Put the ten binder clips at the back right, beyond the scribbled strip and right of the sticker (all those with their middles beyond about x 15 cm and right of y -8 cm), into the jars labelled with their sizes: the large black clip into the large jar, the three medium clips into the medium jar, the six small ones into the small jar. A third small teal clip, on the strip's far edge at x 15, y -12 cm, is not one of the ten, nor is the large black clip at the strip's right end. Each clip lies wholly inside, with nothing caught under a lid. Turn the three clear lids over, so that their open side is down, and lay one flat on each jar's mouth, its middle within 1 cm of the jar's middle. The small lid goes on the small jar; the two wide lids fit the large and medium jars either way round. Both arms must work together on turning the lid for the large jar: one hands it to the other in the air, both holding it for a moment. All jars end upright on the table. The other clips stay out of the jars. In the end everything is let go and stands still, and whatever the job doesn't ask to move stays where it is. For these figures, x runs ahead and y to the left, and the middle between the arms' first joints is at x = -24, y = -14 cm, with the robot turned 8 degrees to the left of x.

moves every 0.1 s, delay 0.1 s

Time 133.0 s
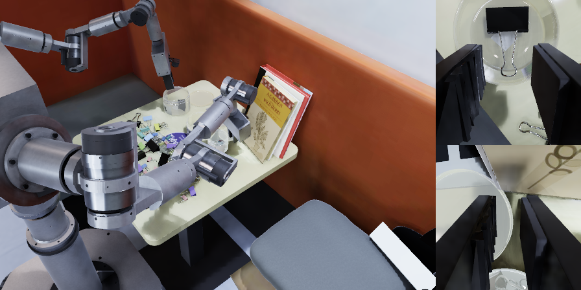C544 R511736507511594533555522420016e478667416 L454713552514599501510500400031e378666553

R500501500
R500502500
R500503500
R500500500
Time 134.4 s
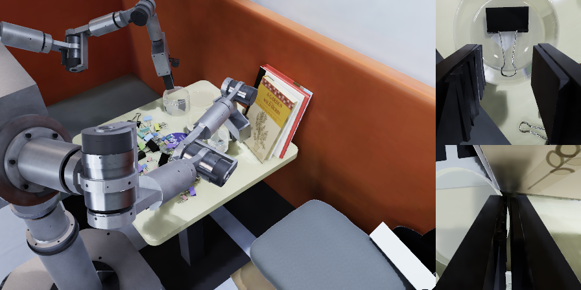C544 R511737507511594533555522420003e479667416 L454713552514599501510500400031e378666553

hold
hold
R503497504
R505494507
R505482506
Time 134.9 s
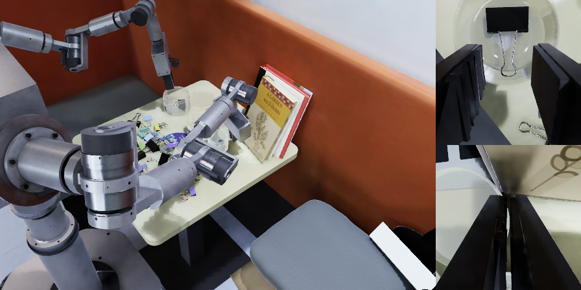C544 R511737508511594533555522420003e479666416 L454713552514599501510500400031e378666553

R503474503
R502470503
R501470502
R501470501
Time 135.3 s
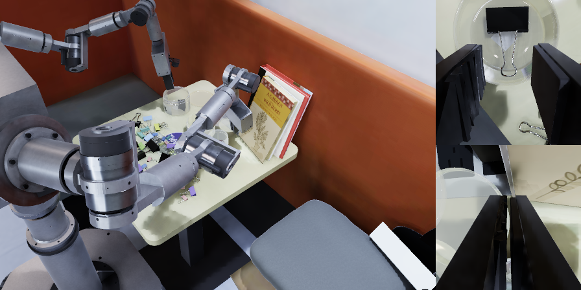C544 R512727509510594532556522420003e480662418 L454713552514599501510500400031e378666553

R500470501
R500483501
R501496501
hold
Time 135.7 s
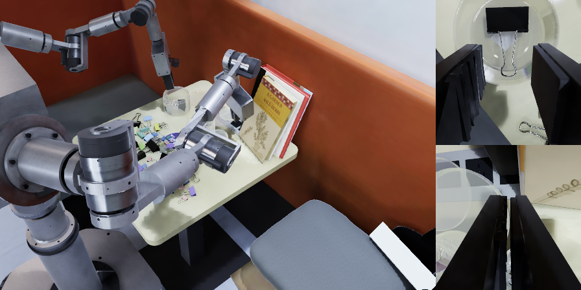C544 R513716510511594533556522420003e480660420 L454713552514599501510500400031e378666553

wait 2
R499498498500502500498e499501499
R495493491499506502498e498505497
R489487483498510504498e497509495
R482482476498514504498e496513493
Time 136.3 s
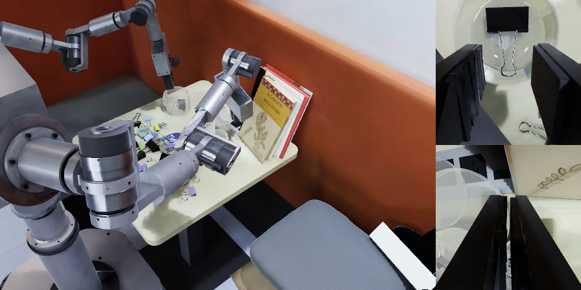C544 R512714506511594531549522416003e480662419 L454713552514599501510500400031e378666553

R475481470497516504498e495516491
R470482466496515504498e495516491
R467482465497514504498e495515491
R469485466497513502498e495514491
